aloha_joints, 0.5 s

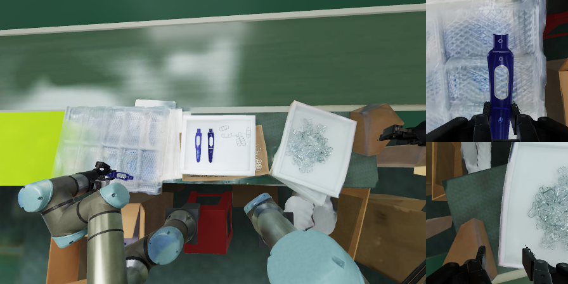R joints 35 -89 100 -101 -90 -39, 390 -550 264, 0 0 -100, 26 97 0, 50. L joints 120 -108 134 -124 -93 -52, 249 505 160, 12 2 -99, -98 14 -12, 28. Camera 301 -10 894, 12 9 -99, 1 -100 -9
[2.086, -1.877, 2.335, -2.160, -1.616, -0.910, 0.32, 0.612, -1.558, 1.748, -1.769, -1.578, -0.684, 0.58]

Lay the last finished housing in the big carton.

[2.555, -1.824, 2.306, -2.166, -1.647, -0.577, 0.00, 0.612, -1.558, 1.748, -1.769, -1.578, -0.684, 0.57]
